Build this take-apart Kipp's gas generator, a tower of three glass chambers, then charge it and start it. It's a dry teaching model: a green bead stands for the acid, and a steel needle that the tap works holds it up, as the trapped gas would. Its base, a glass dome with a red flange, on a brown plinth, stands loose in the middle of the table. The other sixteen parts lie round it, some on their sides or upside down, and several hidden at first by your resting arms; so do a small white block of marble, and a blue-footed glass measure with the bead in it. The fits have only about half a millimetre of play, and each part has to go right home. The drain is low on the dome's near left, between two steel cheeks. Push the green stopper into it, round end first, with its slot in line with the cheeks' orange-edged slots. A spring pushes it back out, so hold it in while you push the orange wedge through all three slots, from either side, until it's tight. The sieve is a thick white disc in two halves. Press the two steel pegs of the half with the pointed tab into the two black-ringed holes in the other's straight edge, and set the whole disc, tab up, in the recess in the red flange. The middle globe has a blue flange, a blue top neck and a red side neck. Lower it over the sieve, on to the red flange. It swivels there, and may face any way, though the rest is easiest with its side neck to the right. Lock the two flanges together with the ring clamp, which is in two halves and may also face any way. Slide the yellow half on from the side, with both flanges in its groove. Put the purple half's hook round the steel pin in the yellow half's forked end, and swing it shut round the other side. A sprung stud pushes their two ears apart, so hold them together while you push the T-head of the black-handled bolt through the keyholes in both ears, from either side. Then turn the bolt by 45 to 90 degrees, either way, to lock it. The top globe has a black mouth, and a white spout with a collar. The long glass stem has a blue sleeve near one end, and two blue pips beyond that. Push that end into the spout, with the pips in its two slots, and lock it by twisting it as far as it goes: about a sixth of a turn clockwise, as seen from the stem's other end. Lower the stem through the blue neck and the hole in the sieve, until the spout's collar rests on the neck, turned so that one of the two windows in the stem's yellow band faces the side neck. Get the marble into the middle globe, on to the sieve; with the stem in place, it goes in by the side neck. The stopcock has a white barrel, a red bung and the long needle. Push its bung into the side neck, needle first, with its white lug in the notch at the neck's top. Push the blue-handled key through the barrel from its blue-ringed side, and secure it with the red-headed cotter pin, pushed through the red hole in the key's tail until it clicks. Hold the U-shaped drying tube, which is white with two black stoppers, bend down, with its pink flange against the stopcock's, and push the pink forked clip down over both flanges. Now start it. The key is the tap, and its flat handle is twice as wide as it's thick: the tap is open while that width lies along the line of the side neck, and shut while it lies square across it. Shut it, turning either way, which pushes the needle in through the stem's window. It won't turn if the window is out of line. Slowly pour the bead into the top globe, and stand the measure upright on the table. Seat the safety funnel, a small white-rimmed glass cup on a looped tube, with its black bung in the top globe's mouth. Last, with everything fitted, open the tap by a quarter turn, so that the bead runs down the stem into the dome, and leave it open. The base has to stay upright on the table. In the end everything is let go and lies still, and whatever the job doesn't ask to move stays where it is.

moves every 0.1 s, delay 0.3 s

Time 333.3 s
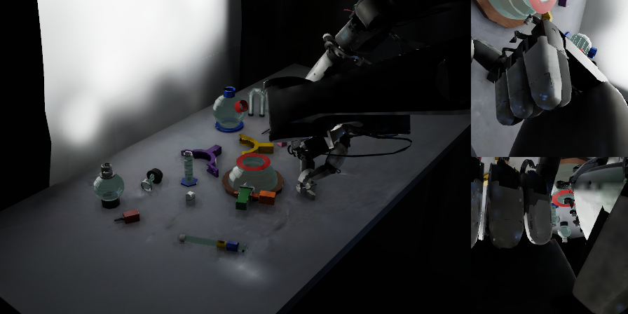C530 R558651546504576436569451446055 L538669525509599513437496578014

R506512494499500497500
R505510496
R504508497499500499500
R504507497499500498500
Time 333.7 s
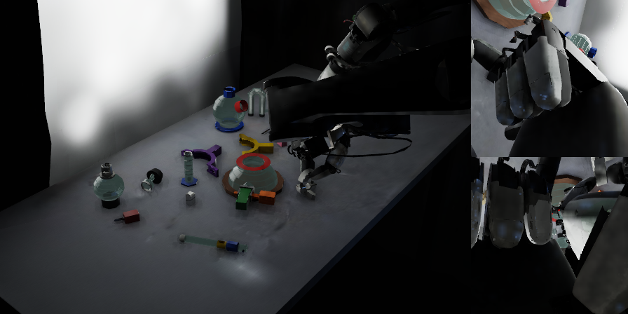C530 R561656544508575434566447447055 L538669525509599513437496578014

R504507497
R503507497499501499500
R503506497
R502503499
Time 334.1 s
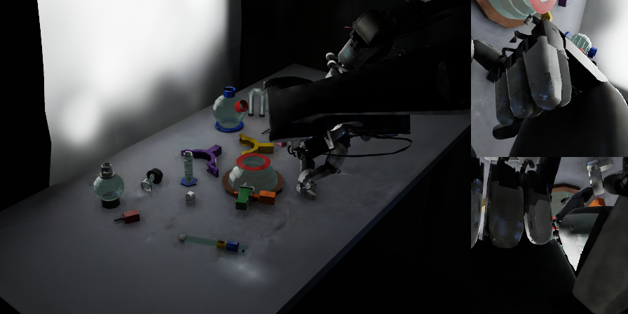C530 R562658543509574433565445448055 L538669525509599513437496578014

hold
hold
hold
L499496501
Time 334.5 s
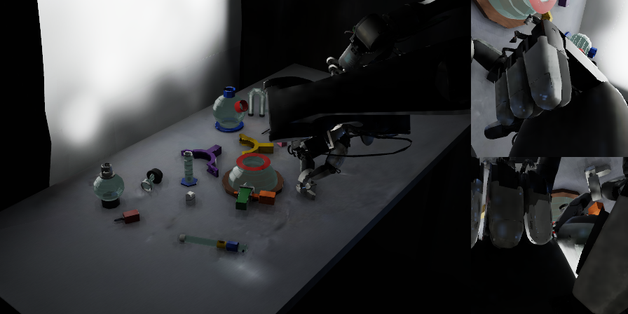C530 R563660542508573433564444447055 L538669525509599513437496578014

L498491502
L499495502
L500501502
L501504500500501500490
L501504499
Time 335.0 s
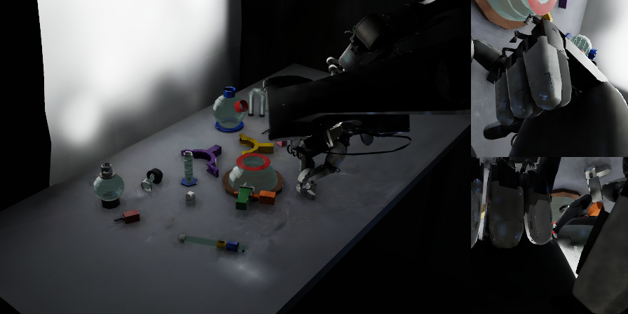C530 R563660542508573433564444447055 L537668526509599513437496577014

hold
hold
hold
hold
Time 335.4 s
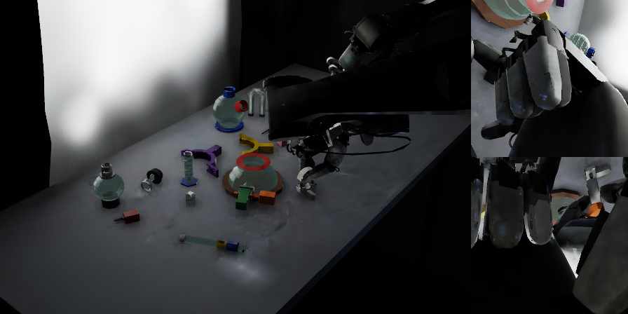C530 R563660542508573433564444447055 L537668526508599512437496578014

L500497501
L499493501501500501490
L500499500
L502506499500501500490
L501508498
L501508498
L500504500
L500502501
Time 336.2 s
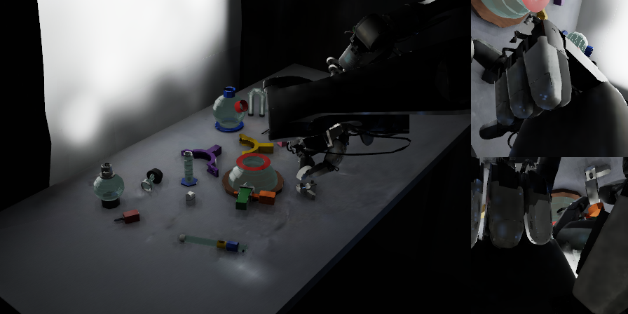C530 R563660542508573433564444447055 L537669526508599513438495578014

L501501501
L501501500
hold
L500501499
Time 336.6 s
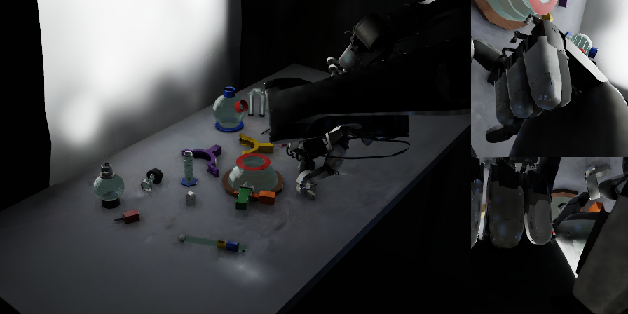C530 R563660542508573433564444447055 L537670526508599513438495578014

L499501499
L498501498500499500490
L498501498
L498501499
L500502500
L501502501
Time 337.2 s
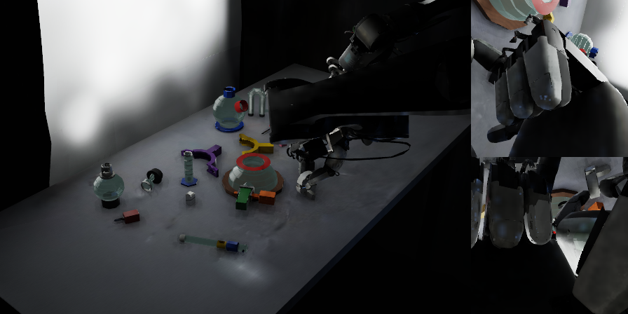C530 R563660542508573433564444447055 L538671526508599513438495578014

L501502501
L501502501
L500503500
L500505499
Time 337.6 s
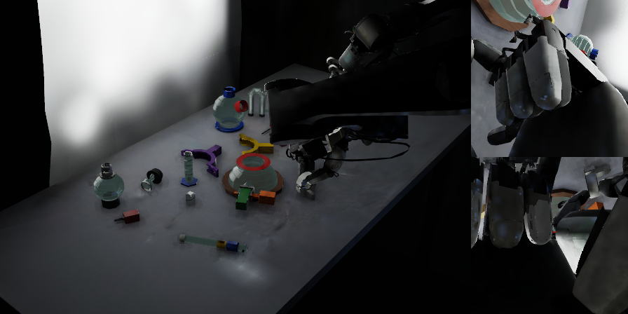C530 R563660542508573433564444447055 L537671526508599513437495578014

L500507499
L500509498
L500507498
L501506497
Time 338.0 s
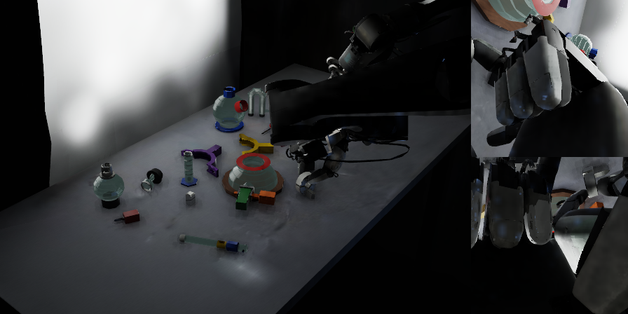C530 R563660542508573433564444447055 L537672526508599514437494578014

L502506497
L502506497
L502506497
L502506497
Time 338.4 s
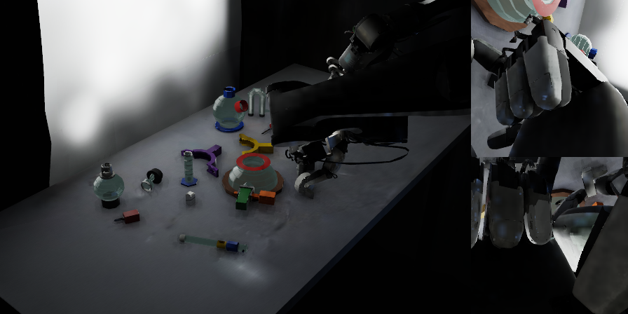C530 R563660542508573433564444447055 L537672526506599515437492578014

L502506497
L502505497
L502505497
L502506497
L502506497
L501505497
L502505497
L501505497
L501505497
L500497497
L499488497
L500482497
L499476500
L498479504503501502490
L497485506503500502490
L497491503
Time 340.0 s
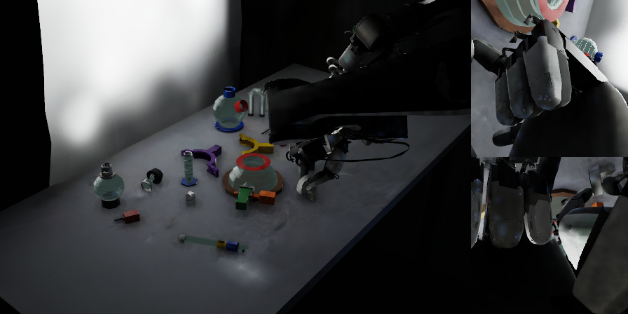C530 R563660542508573433564444447055 L538671524510599510437499578014

L498492503
L497492503
L497492503
L498494503
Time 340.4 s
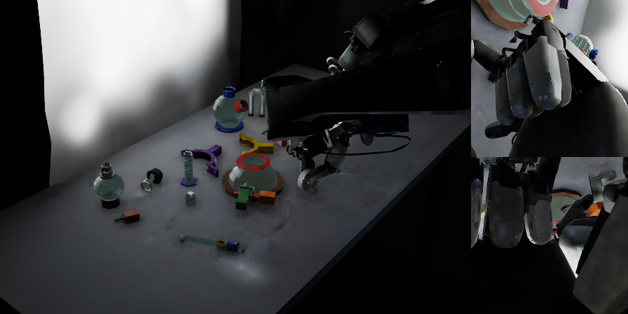C530 R563660542508573433564444447055 L538669524510599511437498578014

L499496502
hold
hold
hold
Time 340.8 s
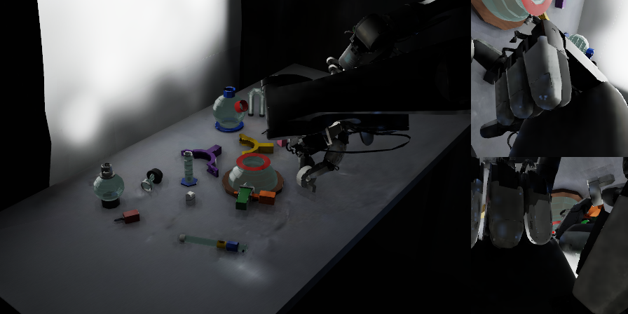C530 R563660542508573433564444447055 L537667525509599512437496578014

hold
L498496500502497498490
L495491501504495497490
L490483502507491495490
L487478503510487493490
L485476503511486493490
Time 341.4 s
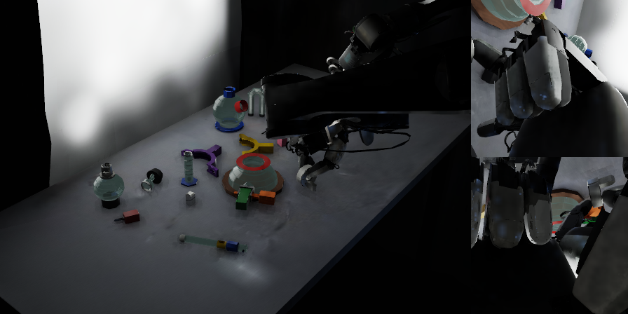C530 R563660542508573433564444447055 L537666525511598515435496576014

L484477503511487494490
L485479504512488494490
L485481504512487494490
L485483504512488494490
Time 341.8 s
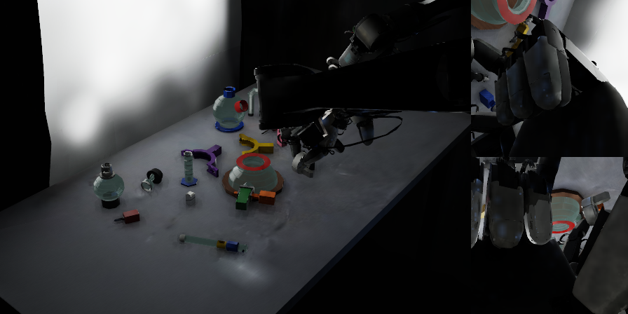C530 R563660542508573433564444447056 L532658527517593531422493562014

L485484506513488494490
L485485506513489494490
L484486506513489495490
L483488508514490495490
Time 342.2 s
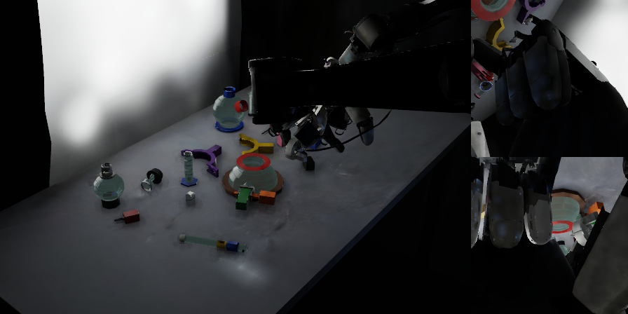C530 R563660542508573433564444447056 L528651529519584550412492547014

L482489509514490495490
L481490509514490496490
L481490509515490496490
L479493508515491496490
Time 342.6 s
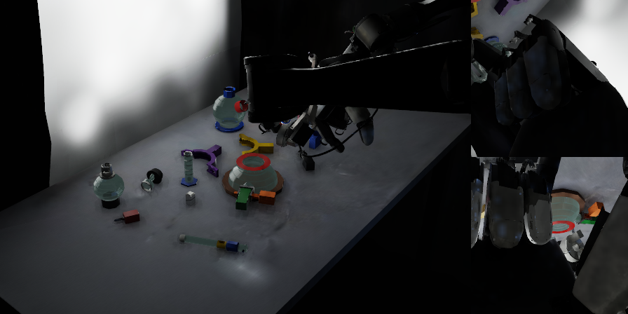C530 R563660542508573433564444447056 L522646532516571569405491532014

L478495507514491496490
L477496506514491497490
L477496506515492497490
R491497500498501500496 L477497507515493497490
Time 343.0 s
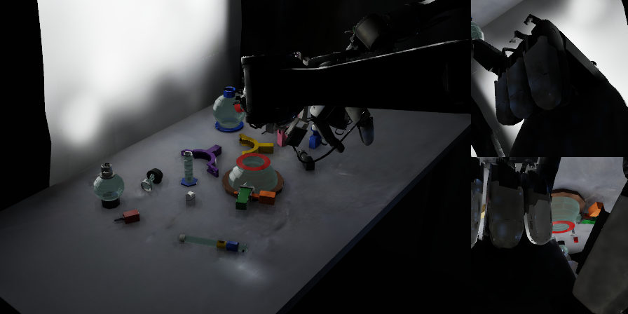C530 R563660542508573433564444447056 L516642537511552585402492517014

R482493501495503500500 L476498506515492497490
R470489503493506501490 L477499504513493497490
R462486505492507501492 L479501502511494498490
R464487505492507501495 L482501502510495499490
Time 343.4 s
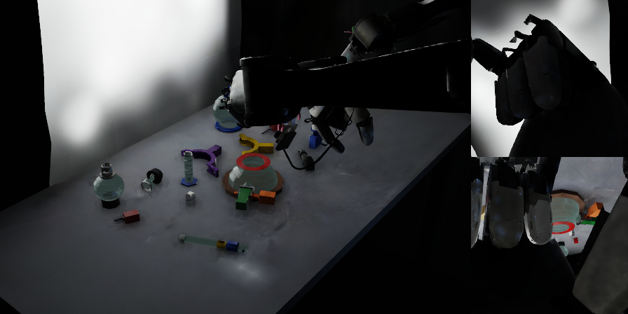C530 R561659542509571430563442448056 L508639541503530595400495505014

R463487505491507502489 L483502501510496498490
R463486505491507502490 L483503501510496498490
R464486505492508502493 L482503500509496498490
R464486505492507502488 L482504499510496498490
